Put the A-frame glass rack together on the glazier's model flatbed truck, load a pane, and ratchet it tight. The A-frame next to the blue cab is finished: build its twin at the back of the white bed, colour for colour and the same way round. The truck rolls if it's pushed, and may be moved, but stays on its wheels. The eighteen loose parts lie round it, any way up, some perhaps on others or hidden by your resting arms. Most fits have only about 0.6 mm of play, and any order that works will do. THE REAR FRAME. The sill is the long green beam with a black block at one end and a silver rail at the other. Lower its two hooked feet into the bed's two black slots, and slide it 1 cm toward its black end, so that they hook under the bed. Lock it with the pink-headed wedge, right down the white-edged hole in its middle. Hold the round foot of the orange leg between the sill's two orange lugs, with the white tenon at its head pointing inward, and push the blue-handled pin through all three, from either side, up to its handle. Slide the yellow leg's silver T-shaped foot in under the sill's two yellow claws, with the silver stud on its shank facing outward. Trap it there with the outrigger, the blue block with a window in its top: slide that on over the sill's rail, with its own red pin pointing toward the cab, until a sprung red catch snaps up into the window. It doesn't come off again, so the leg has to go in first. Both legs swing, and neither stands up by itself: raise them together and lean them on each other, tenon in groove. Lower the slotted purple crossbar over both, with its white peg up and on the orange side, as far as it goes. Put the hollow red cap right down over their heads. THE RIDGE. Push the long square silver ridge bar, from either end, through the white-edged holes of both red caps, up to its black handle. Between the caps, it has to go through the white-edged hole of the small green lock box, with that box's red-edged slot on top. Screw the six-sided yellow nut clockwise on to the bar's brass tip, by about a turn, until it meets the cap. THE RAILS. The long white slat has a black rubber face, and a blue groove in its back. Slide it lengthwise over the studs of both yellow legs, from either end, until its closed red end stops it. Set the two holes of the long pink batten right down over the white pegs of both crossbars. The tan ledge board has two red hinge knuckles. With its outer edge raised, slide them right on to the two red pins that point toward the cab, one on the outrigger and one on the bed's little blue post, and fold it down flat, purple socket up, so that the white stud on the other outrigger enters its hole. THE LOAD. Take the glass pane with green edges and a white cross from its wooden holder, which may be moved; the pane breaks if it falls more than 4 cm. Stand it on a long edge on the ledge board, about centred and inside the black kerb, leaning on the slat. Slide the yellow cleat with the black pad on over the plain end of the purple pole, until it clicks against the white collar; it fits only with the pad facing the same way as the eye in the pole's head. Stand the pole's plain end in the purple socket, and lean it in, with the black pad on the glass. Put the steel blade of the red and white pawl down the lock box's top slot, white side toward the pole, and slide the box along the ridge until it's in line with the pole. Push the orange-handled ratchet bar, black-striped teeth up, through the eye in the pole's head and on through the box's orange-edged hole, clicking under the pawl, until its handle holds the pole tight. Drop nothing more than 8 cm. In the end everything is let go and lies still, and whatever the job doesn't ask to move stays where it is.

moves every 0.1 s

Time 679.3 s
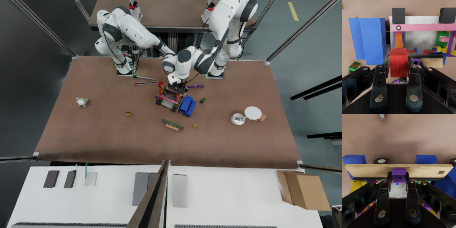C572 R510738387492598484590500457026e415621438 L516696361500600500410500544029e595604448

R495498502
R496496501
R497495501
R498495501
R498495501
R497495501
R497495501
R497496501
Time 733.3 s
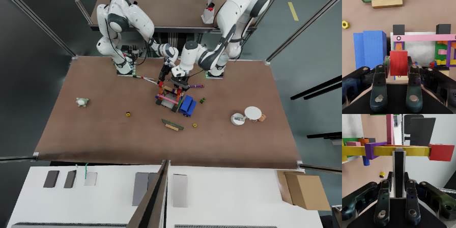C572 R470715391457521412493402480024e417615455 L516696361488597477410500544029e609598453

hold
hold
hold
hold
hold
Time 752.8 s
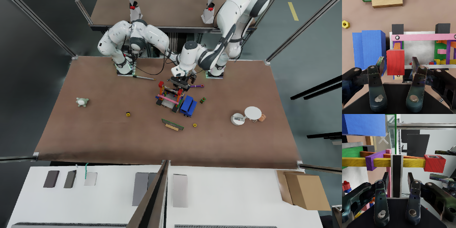C572 R514714370458518411494402483040e439648452 L516696361489597477411501545049e609598453

R498504498 L502499498
R499504499 L502499498
R499504500 L502499498
R499503501
R499503502
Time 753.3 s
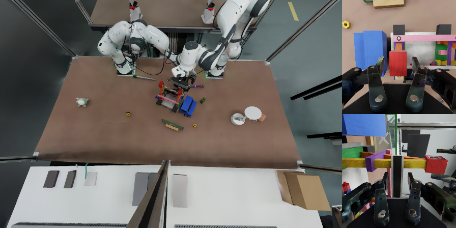C572 R514714370458519411494402482040e439648452 L517696360489597476410501544049e609598452

R499502502
R499502502
R499502502
R499501501
hold
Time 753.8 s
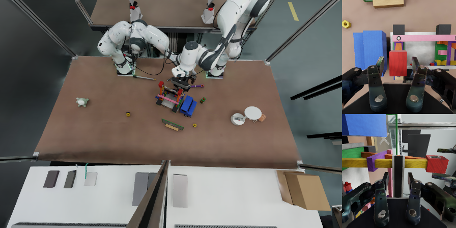C572 R514714370458519411493402482040e439648452 L517696361489597477410500544049e609598452

hold
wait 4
R504497511 L501489504
R509495522 L502478507
R512484527501501495500 L511461508501500499500
R513472529501502490500 L520448509502500497500
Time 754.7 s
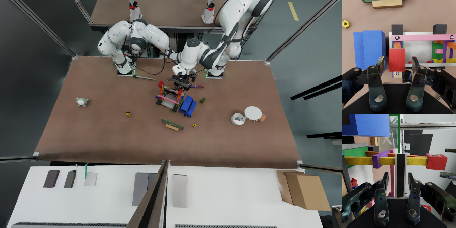C572 R517715375459522412490402480040e439647453 L517691362487597478410498544049e613597453

R509466521502503486486 L529446505502500496500
R504464513502503484486 L535451501502500496500
R499464506502504484487 L539458497502500496500
R497475501502502489500 L531474495501500496500
R497479499502502488500 L535483492500500495500
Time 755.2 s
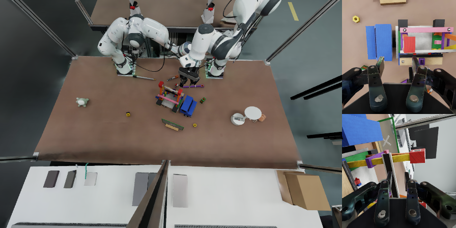C572 R519704379460532414471407479026e437641454 L528674363487598483410496544049e625595454

R496481499503502487500 L540488491500499494500
R495479499503502485500 L547489490501499494500
R495482500502501489500 L538491493501500495500
R494479500502501489500 L541493493501500496500
R494479501503502488500 L545496494501500495500
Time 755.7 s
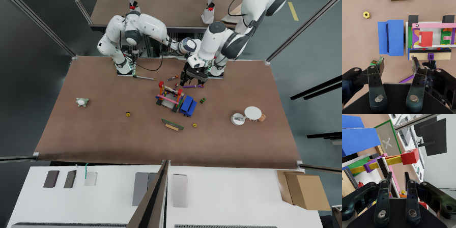C572 R520699378462541417455414478026e434636453 L540670360490598485410497544049e632595455

R494477501503503486500 L551499494501500495500
R493481501502501490500 L541500496501500496500
R493479500502502489500 L542501497501500496500
R493479501503503488500 L545501497502500496500
R493477500503504486500 L551502496502500495500
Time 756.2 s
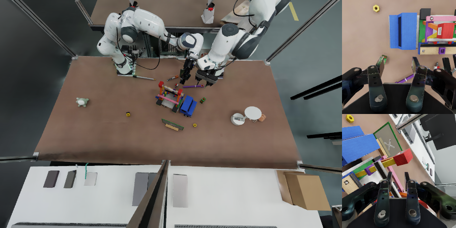C572 R520692378465550421440423478026e430630452 L554670358491599489410497544049e639596456

R493481500502502490500 L541501496501500496500
R493479499502503489500 L543502496501500496500
R492479500503504487500 L545504496501500495500
R493478499503505486500 L549506496501500495500
R491472496504507483500 L551509495502499495500
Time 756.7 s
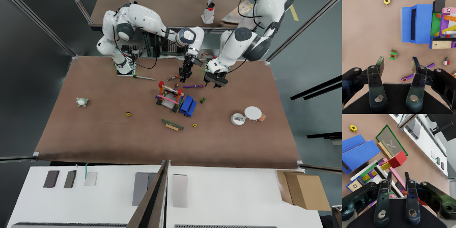C572 R520685377469559426426436480026e425625450 L569671356493599492410498544049e646597457

R490468493504509481500 L551512496502499496500
R489466488504510480500 L545513496502500496500
R488467483504511479500 L539514497501500496500
R487472478505513479500 L532512498500500496500
R487476475505514479500 L527510499500500496500
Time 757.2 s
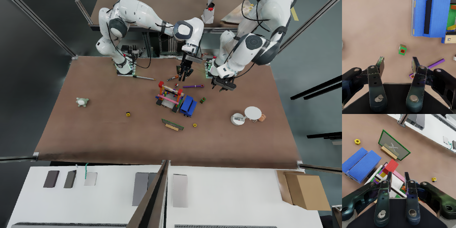C572 R517675371476571434409460490026e419619448 L582676354494600496410497544049e650598458

R487483471505514479500 L519505499499500496500
R488487469505515480500 L514502498499500496500
R488491467505516480500 L510500498498500496500
R488494467504516481500 L509499498498500496500
R488495466504517481500 L509499498498500497500
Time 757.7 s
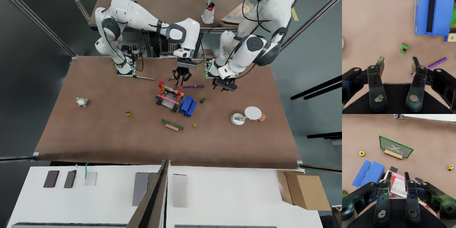C572 R512672359483581444401486509026e413617442 L584678354495600496410497544049e651598458

R488495465504517482500 L509499498498500497500
R487494465504518482500 L507499499
R488494464504518483500 L505499501
R488494464505519483500 L503499502
R489495463505519484500 L502499502
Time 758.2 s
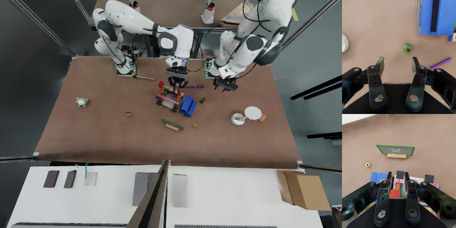C572 R507672347490587452405505530026e410617438 L586677354497600495411500545049e652598458

R491496462505520484500 L500500501
R493498461504520484500
R496501459505520485500
R496502459505520485500
R497502458505521486500
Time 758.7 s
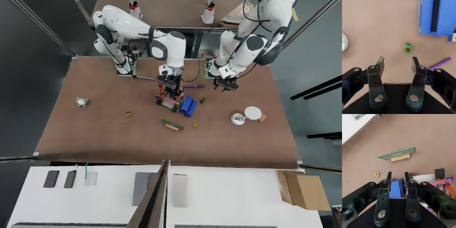C572 R502671334496592461420520556026e408620431 L586677354497600495410500544049e652598458

R496502457505521486500
R495505458506521487500
R494508460506521487500
R495514462507522488500
R495519465507522488500
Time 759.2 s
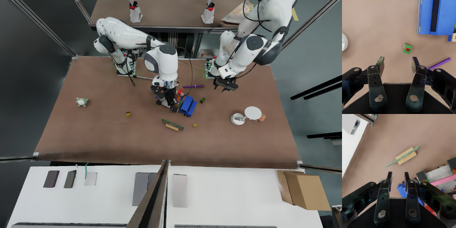C572 R498673320503595468444528578026e410629422 L586677354497600495410500544049e652598458

R497526470507522489500e512542476
R498531474506522489500
R499534481507522490500
R500535486507522490500e499515489
R502535489506522490500
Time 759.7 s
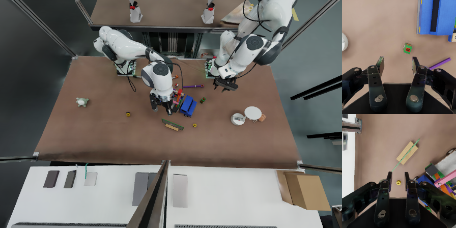C572 R496686311510597478478524594026e410639415 L586677354497600495410500544049e652598459

R502536491506522490500
R500539494507522491500
R498541497508522491500
R497541497509522492500
R496541498509522492500
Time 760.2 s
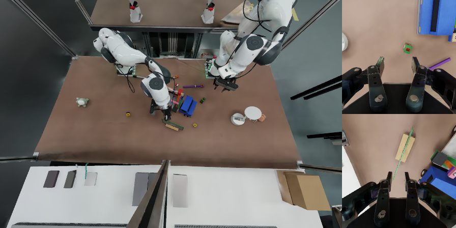C572 R497700309518597484510514598026e408641412 L586677354497600495410500544049e652598459

R497541498509522492500
R498541498509522493500
R499540498508517495500
R500537497505512496500
R501532497503508497500
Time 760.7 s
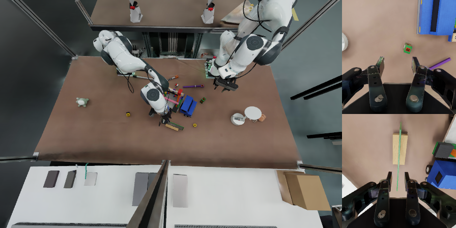C572 R496713308523597490533502594026e407644410 L586677354497600495410500544049e652598459

R502527498501505499500
R502522499
R503517499
R503514499
R503511499
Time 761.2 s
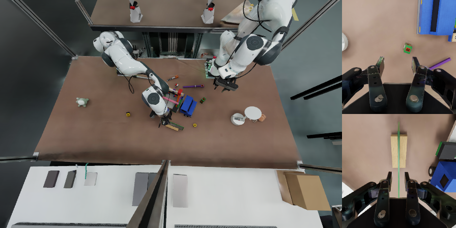C572 R497722307524597491538499592026e407647408 L586677354497600495410500544049e652598459

R503510498
R504511498e510507504
R505511498e511509504
R505511497498498501500
R505508498497497501500
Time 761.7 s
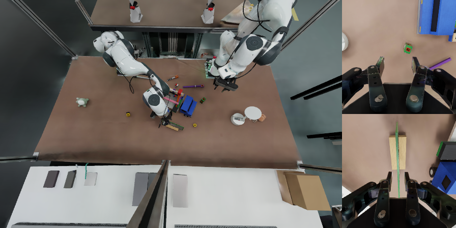C572 R497725308525597491540498591026e408648409 L586678354498600495410500544049e652598458

R504505497497496501500
R502503496497496501500
R502503496498496501500
R502502497498496501500
R502502497498496501500
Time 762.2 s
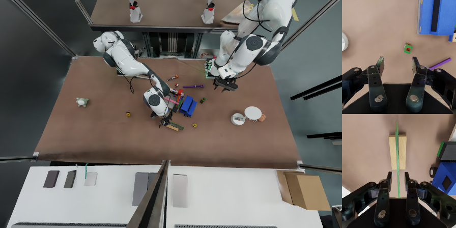C572 R498725308525596491540498592026e409649409 L586678354498600495410500544049e652598458

R502502497498497501500
R503502498
R502501498
hold
hold
